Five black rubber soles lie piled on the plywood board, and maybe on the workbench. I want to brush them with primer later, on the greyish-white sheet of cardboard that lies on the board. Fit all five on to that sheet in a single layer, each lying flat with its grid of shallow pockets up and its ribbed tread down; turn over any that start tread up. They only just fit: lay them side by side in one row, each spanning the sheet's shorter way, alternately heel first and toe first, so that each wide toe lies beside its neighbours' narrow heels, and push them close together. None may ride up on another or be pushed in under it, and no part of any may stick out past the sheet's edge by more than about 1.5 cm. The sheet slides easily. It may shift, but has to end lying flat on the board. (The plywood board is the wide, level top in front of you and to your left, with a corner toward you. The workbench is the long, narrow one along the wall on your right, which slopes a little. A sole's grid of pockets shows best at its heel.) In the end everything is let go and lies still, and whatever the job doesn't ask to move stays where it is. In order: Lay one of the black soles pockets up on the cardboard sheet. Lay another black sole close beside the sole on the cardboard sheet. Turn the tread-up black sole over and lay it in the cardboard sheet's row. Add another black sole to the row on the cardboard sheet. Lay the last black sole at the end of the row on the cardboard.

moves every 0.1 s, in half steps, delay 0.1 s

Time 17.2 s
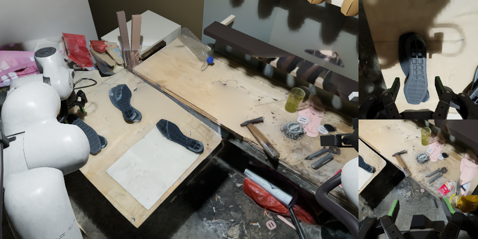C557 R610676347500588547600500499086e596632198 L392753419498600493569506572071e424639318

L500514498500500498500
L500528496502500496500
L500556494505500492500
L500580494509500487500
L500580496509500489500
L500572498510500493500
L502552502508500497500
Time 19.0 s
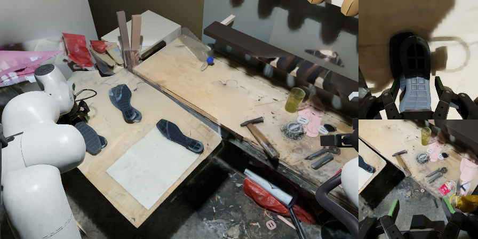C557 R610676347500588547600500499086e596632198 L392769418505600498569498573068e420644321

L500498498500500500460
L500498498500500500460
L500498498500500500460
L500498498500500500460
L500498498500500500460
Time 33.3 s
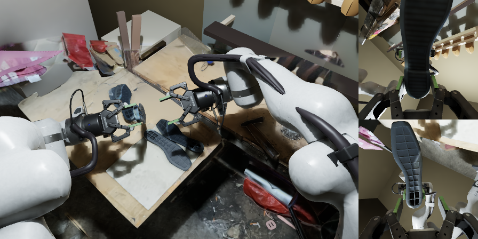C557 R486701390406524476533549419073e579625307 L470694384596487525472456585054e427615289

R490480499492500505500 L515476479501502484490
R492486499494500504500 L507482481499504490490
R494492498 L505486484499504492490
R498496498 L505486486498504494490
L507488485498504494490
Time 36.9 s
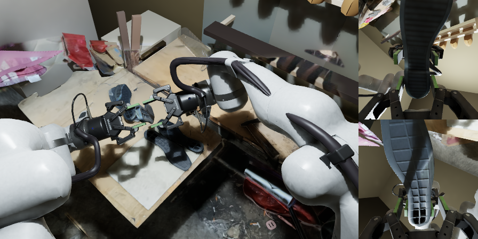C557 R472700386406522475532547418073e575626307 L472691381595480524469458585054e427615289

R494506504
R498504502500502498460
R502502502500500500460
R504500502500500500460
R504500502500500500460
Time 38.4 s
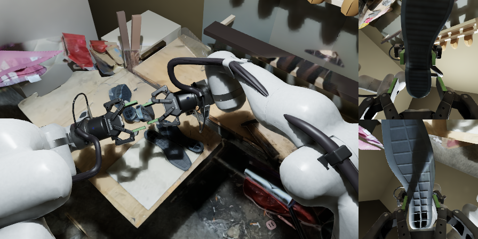C557 R471701387406524477532546417049e575626307 L472691381595480524469458585076e427615289

R544516493517478489490 L419526494505506512500
R545534479531462480490 L392542504508512524500
R532554468542448475490 L386556534511520539500
R515568463548442472490 L394570564516526553500
R503578462550438470490 L408582587517532563500
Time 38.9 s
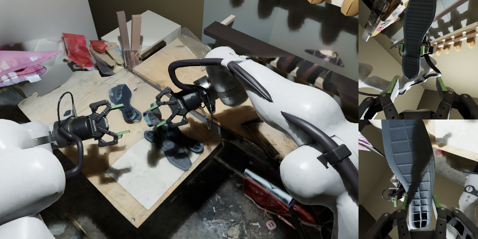C557 R478707385415540466552553433049e574627308 L457696381598497517483450585076e424617291

R499586464550436468490 L417590600517534567500
R500586466550436468490 L419594606517536569500
R502586472552436468490 L419596606517534569500
R504586476552438468490 L417598606515534569500
R505586480554438468490 L415596606515534569500
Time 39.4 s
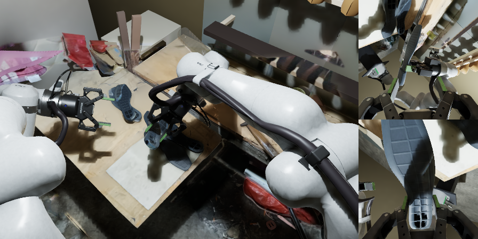C557 R477724375445570455583551478049e566630308 L442710397590544498530442576076e422624301

R505586482554438468490 L411596607515532571500
R505586482554438468490 L411596607515532571500
R507584481554436470490 L409596607515532571495
R509584481552436470490 L409594607515532571495
R513586479552436468490 L409594607515530569500
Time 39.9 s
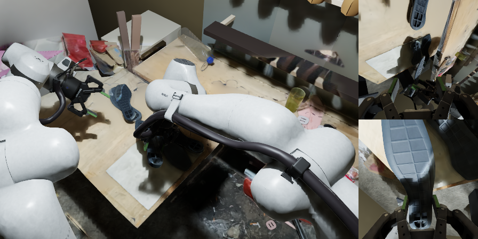C557 R476737370474590464592534519049e558632304 L429722412562577489566456561071e424631311

R516586477552436468490 L409594607515530569500
R516592477550438468490 L411594603515530567500
R516596477548438468490 L413592599515530567500
R517588485534452477490 L426578582512524555500
R518578493523466484490 L439566567509520543500
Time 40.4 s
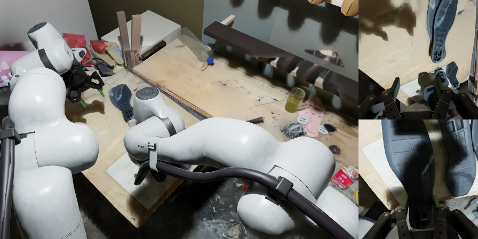C557 R475754365501599488584505555049e550633298 L415734428522597490589484543071e429640320

R518550505513478491490 L455548543506512526500
R521526515508486495490 L466536527503506514500
R517508515506488498490 L473528516500502506500
R515502511506488500490 L477526512
R511500507504488500490 L481526509
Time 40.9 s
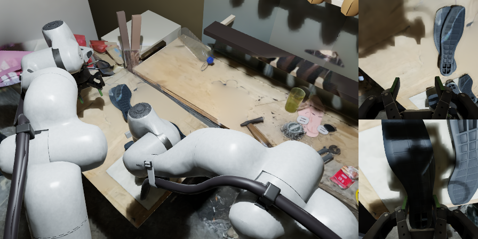C557 R476760365505600492581501558049e547635297 L412737432512599492592492539071e432644324

R510500505504488500490 L483526509
R510500501502490500490 L486524507
R508500499502494500490 L490518507
R508498497 L494508504
R504496498 L496500502
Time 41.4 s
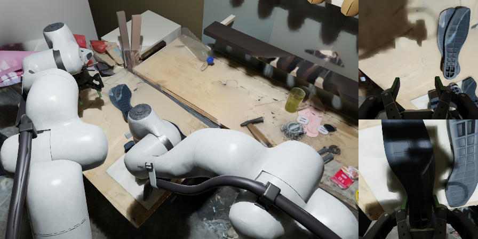C557 R478761366506600494578499562049e547635297 L410741433510599491592494538071e431646325

R502494496 L498496500
R500494498 L502494498
R500496498 L504496498
L504498496
L504498496
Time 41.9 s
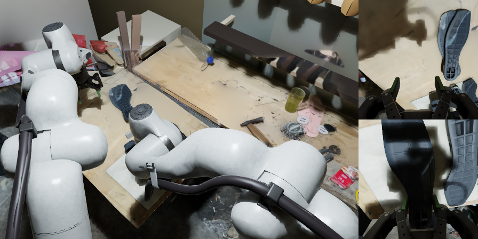C557 R478760365506600494578499562049e547634296 L409741434510599492592494538071e431647325

L504498496
L502498496
L502498496
L502498496
L502498496
L502498496
L502498496
L502498496
L502498496
L502498496
R511514513506502494490 L502498494
R522528524511502487490 L502498494
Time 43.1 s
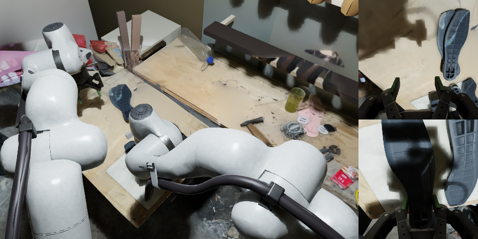C557 R478760365506600495578499563049e547634297 L409741434511599492592493538071e431647325

R531542534515504485490 L502498494
R531552540517506485490 L500500496
R522550532513506489490
R514542523509504491490
R503526514508504495490
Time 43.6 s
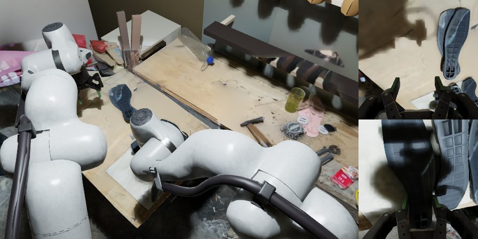C557 R484767370513599501578490562049e546637298 L409741433511599492592493538071e431646325

R497512512506504498490
R495504510506504498490
R495502508506504498490
R497502508506502498490
R497502508506502498490
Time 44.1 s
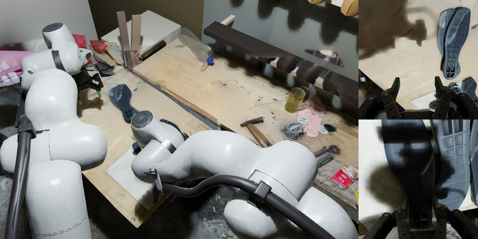C557 R484768371513599502578489561049e545638298 L409741433511599492592493538071e431646325

R496504506
R496504504
R498504504500502498517
R498502504500500498517
R498500504500500500517
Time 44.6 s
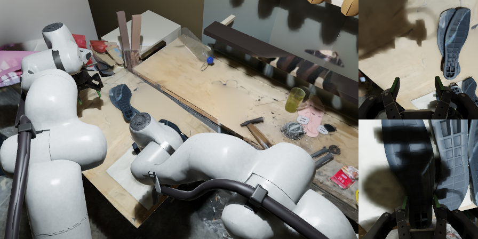C557 R484768371514599504579487560054e544638297 L409741433511599492592493538071e431646325

R498500502500500500511
R500480500
R502462498
R514422495 L514504505
R527384490498500500500 L527510510
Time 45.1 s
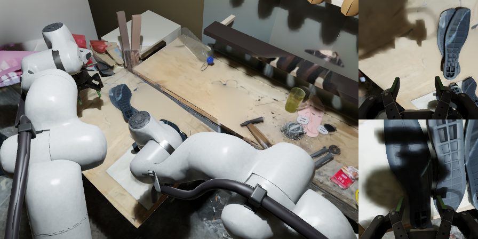C557 R483766373513599505579486560066e546636296 L410741433511599492592493538071e432646325

R569370481500498506500 L558522520
R606372472501496510500 L580534530
R643388458501494512500 L603548539
R661402452501492516500 L612560548500498504500
R663410448503490520500 L608562554502498506500
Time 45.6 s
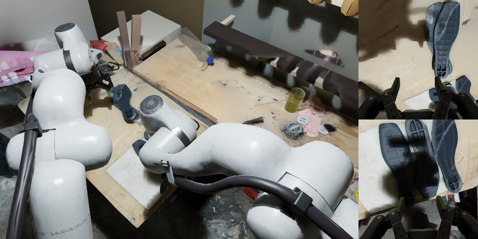C557 R496745375509599508580488559066e558623290 L424744435512599490593493537071e435648327

R663412446506488522500 L598560559502498506500
R658412444508488522500 L574550555504498506500
R656412443508486522500 L554540550504498504500
R652412443508486522500 L527528540504496504500
R650414445510486521500 L510520533504496504500
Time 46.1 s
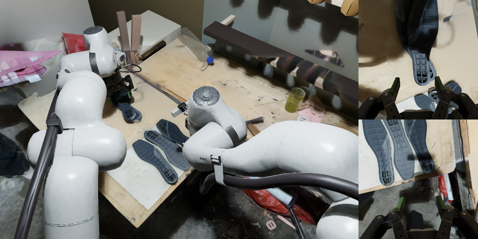C557 R523729373498599513579494560066e582610277 L439751440510599490593494536071e441654330

R645416447510486521500 L502516526
R639420450510486521500 L502512522
R611436454509488519500 L501512520
R587450456509488515500 L501514520
R551472460505490510500 L501514518
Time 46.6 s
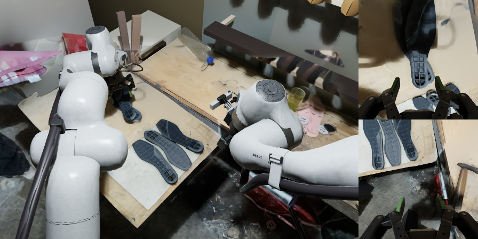C557 R547715370487598518578499562066e602606262 L439751441510599491593494537071e441657331

R528488466502490506500 L503512514
R514500473502492502500 L503506508
R511504479500492500500 L500500504
R511504481500492500500
R509502483500492500500 L498496498
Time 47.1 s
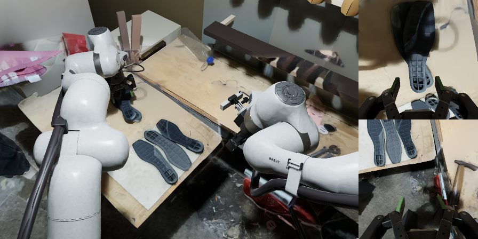C557 R549713367485597518577500564066e608607256 L440753443509599491592495538071e441659332

R509502485 L498498498
R507498489 L498498496
R503498492 L500498496
R500498496 L500498496
L502498496
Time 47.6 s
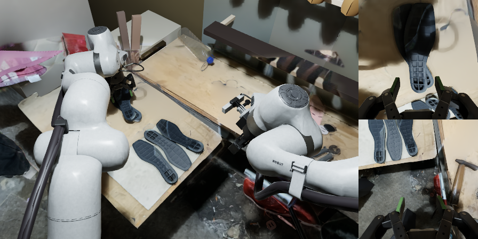C557 R551713365484597518575500566066e609607254 L439753444509599492592495538071e441659332

L502498496
L502498496
L500498496
L500498496
L500498496
L500498496
L500498496
L500498496
L502498496
L502498496
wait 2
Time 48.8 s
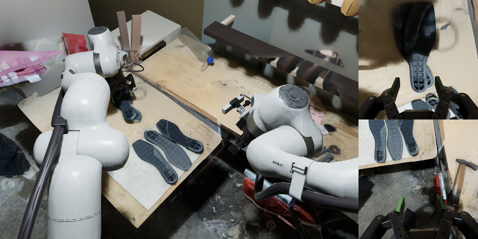C557 R550714365484597518575500566066e609607254 L439753443509599491592495538071e441659332

R498498502
R498498504
R498496504
R498498504
hold
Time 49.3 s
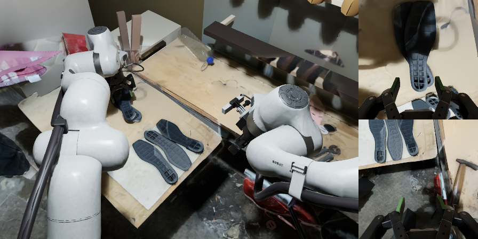C557 R550714365484597518576500566066e609607254 L439753443509599491592495538071e441658332

hold
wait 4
L502516500
L502530500
L506554498
L508574495
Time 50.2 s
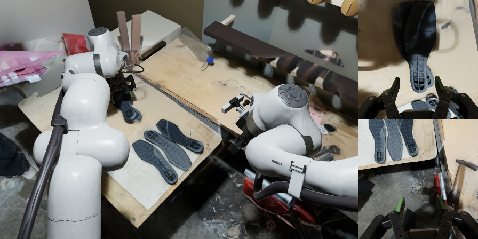C557 R550714366484597518576500566066e608607255 L439755442509599491592495538071e442659332

L508576497
L508570501
L506552504
L504538506
L505524508
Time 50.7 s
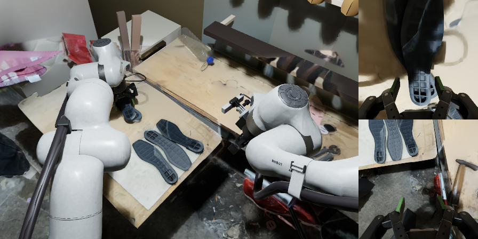C557 R550714366484597518576500566066e608607255 L440766441508599491592496538071e442661333

L503516508
L503510508
L503510508
L503510508
L503510508
L503510508
L503508508
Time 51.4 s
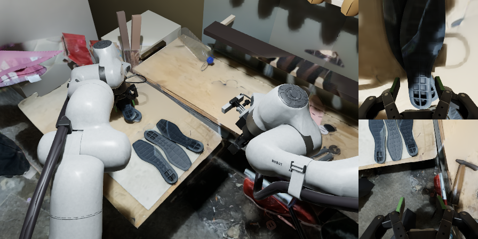C557 R550714366484597518576500566066e608607255 L440767441508599491592496538071e442662333

L503504508500502496460
L501500508500502498460
L500498506500502498460
L500498502500502498460
L500498498498500498460
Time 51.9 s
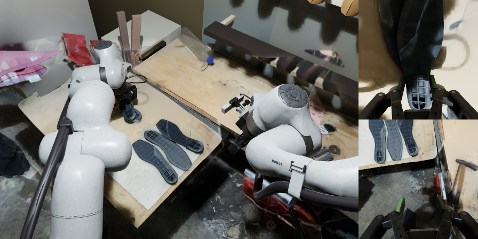C557 R550714366484597518575500566066e608607255 L441768442509599492593495537050e442664334

L500498496498500498460
L500498496498500498460
L500498496
L500478496
L500460496
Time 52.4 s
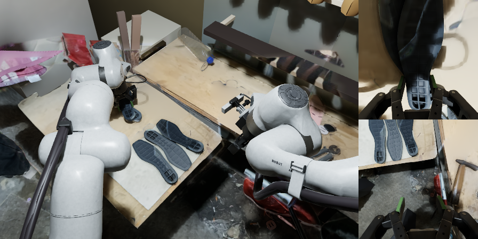C557 R550714366484597518575500566066e608607255 L441768442510599491593494537050e442663334

L501426488500510500490
L504398478500518500490
L507404451500540500490
L509424429502556500490
L507454405500568500490
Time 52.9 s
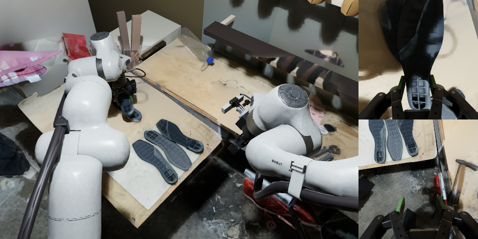C557 R550714366484597518575500566066e608607255 L442756442510599491597492522050e441658331

L508478393500574502490
L506488391502576502490
L506492391504578502490
L506490389506578502490
L504486387506580502490
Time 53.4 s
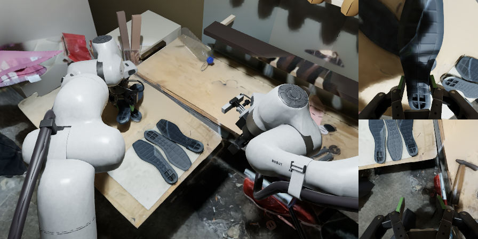C557 R550714366484597518575500566066e608607255 L445755428508599487596489475050e441645325

L504486387506580502490
L504484387506580502490
L504486387506578502490
L502486388506578502490
L502488388508580501490
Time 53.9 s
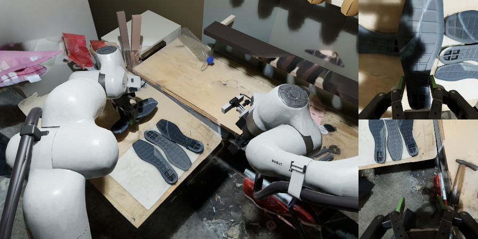C557 R550714366484597518575500566066e608607255 L448755412505599486569487429050e440633316

L502488388508580501490
L502488388508580501490
L500488388508580503490
L500486388508580503490
L500488388508580503490
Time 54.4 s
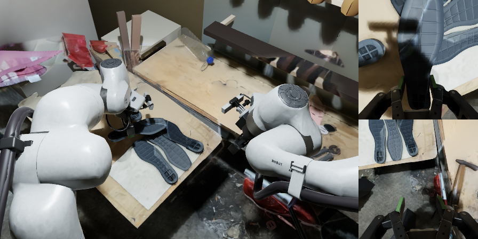C557 R550714365484597518575500566066e608607255 L450755400502599488531488406049e440625308

L500488388508580501490
L498488388508580501490
L498488390508580501490
L496488390508580503490
L496490390508580503490
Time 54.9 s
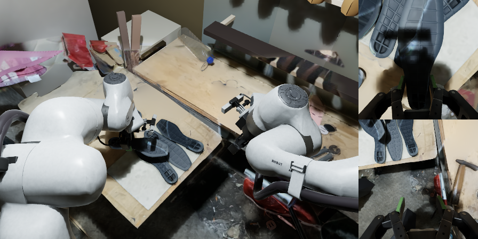C557 R550714365484597518575500566066e608607255 L453754385500599490481490402049e440618298

L496492390508580503490
L496500392508578503490
L495508396510574503490
L492522414508556503490
L489532433508538503490
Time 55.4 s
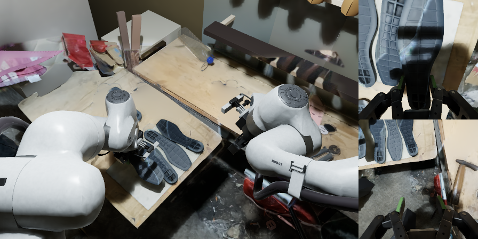C557 R550714365484597518575500566066e608607255 L455756372499600493440494421049e442613290

L487524453506522506490
L486514467504514506490
L488504475504508506490
L490502479504506504490
L490502479504504504490
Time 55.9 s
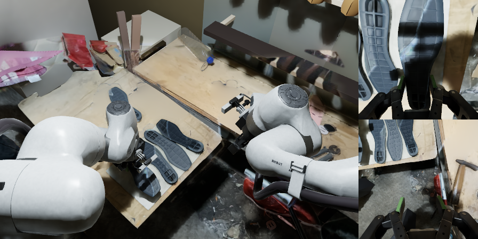C557 R550714365484597518575500566066e608607255 L455759368498600494433494426049e442613288

L490502479504504504490
L491500481504502504490
L491496485
L493492490
L496492496
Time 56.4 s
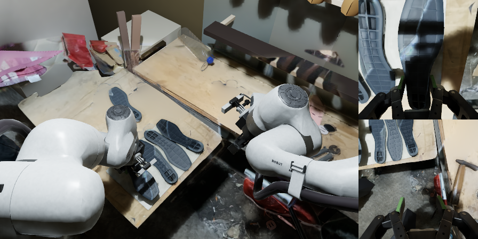C557 R550714365484597518575500566066e608607255 L454760366496600496432495427049e442612287

L498494500
hold
hold
L502504502
L502504502
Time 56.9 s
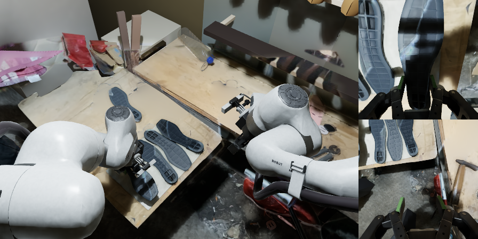C557 R550714365484597518575500566066e608607255 L453759365496600497432495427049e443612286

L502504502
L502504502
L502504502
L502504502
L502504502
L502504502
L502504502
L502502502
hold
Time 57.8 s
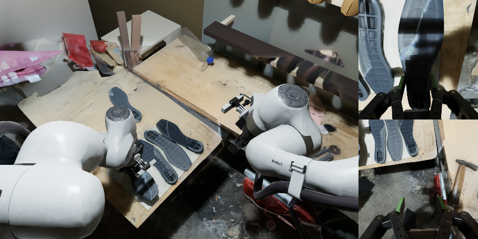C557 R550714365484597518575500566066e608607255 L453759365496600497433495426049e443612286

hold
L502500504
hold
hold
hold
hold
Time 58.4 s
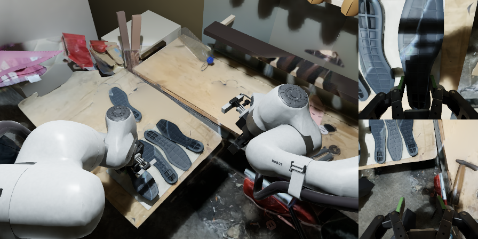C557 R550714365484597518575500566066e608607255 L453759366496600497433495426049e442613288

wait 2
L509514511500498498490
L520528523502496496490
L528544532504496494490
L535556538505496492490
L528552532504496494490
L520544525
L511528519
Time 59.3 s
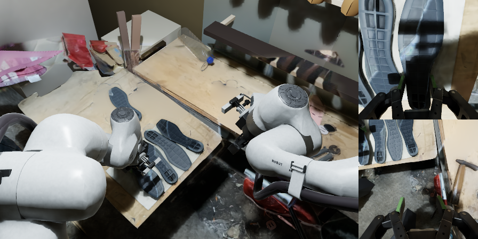C557 R550714365484597518575500566066e608607255 L458767370499600498434498425049e441616295

L505514514
L503504510
L500498506
L500496504
L500498504
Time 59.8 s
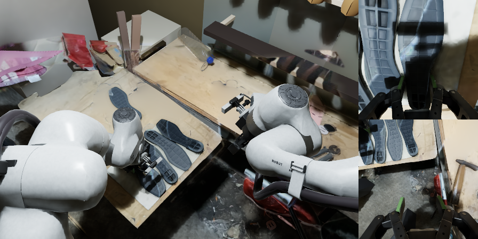C557 R550714365484597518575500566066e608607255 L459769372500600498434498425049e441618298

hold
hold
L500498500500500500518
L500498498500500500518
L500498498500500500518
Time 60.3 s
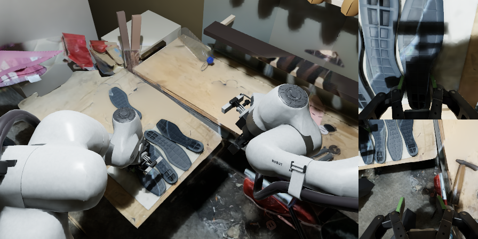C557 R550714365484597518575500566066e608607255 L459769372500600499435499424056e441618298

L500498498500500500511
L500480498
L500460498
L497440510498484500500
L493426519496468500500
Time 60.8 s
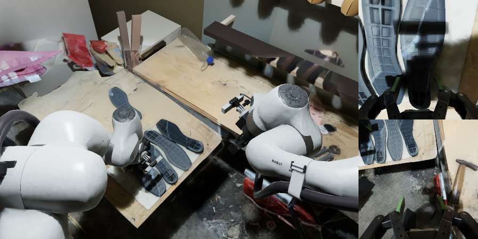C557 R550714365484597518575500566066e608607255 L459766373500600500436500424067e441617297

L488438533494448500500
L487456541492434501500
L487478547492426501500
L488492551490422499500
L492504555490422499500
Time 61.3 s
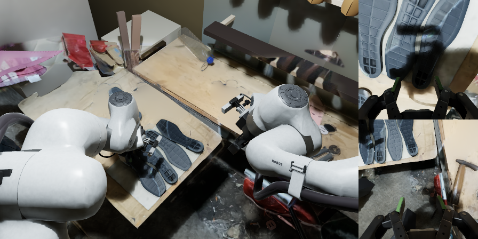C557 R550714365484597518575500566066e608607255 L455757382498600499470499405067e442616295

L494510559488422497500
L494512561488422497500
L494512563488420497500
L494512563488420497500
L497512564488420497500
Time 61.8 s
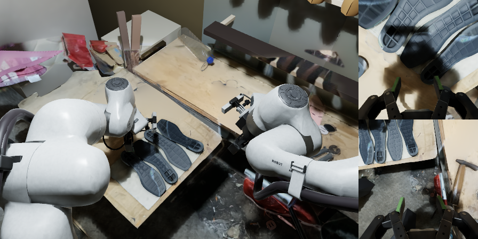C557 R550714365484597518575500566066e608607255 L451757393498600496519496402067e442620302

L497510564490422497500
L497510564490422497500
L497510564490422497500
L497510564490420497500
L497510564490420497500
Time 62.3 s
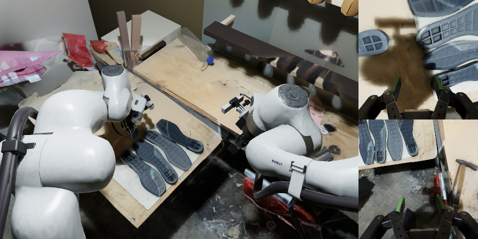C557 R550714365484597518575500566066e608607255 L448757404500600494564495424067e442626309

L497510564490420497500
L497510566490422497500
L497510566490422495500
L497510568490422495500
L497510568490422495500
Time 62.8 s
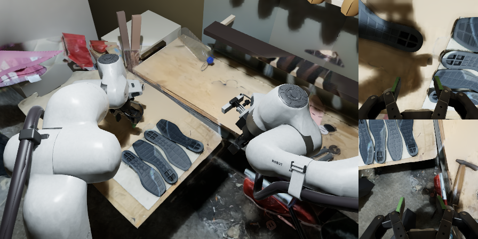C557 R550714365484597518575500566066e608607255 L445756416503600492593494464067e443633316

L495510569490422497500
L497510570492422497500
L497510570492422495500
L497510570492422495500
L497510570492422495500
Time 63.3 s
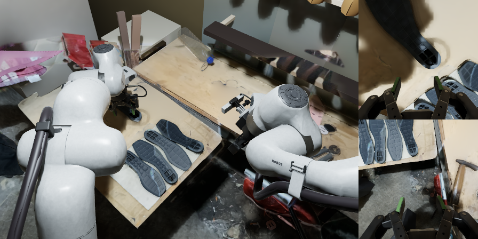C557 R550714365484597518575500566066e608607255 L442756428506600492598495519067e444642323

L495510573492422495500
L497510570494424494504
L497510568494428496500
L500510556494442494500
L503510546496454494500
